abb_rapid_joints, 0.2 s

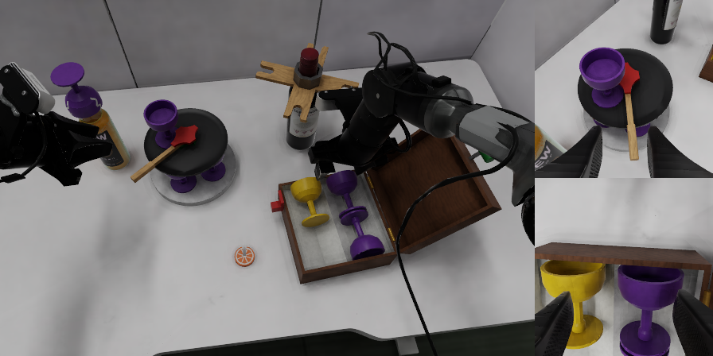R joints 19 111 -78 7 57 8, 369 -160 105, 9 17 -98, 14 -98 -16, 65. L joints 8 90 -61 -60 54 97, 385 210 223, 45 -62 -64, -81 -59 0, 29. Camera 17 1 694, 51 -5 -86, -10 -99 0
T_ROB_R: MoveAbsJ [18.7,111.2,-78.0,6.6,56.5,8.1], vmax, fine, tool0;
T_ROB_R: g_MoveTo 65.0;
T_ROB_L: MoveAbsJ [7.8,89.9,-61.5,-60.0,53.7,97.2], vmax, fine, tool0;
T_ROB_L: g_MoveTo 29.0;

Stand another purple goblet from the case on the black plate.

T_ROB_R: MoveAbsJ [17.7,112.9,-80.4,6.0,59.9,8.2], vmax, fine, tool0;
T_ROB_R: g_MoveTo 64.3;
T_ROB_L: g_MoveTo 30.2;
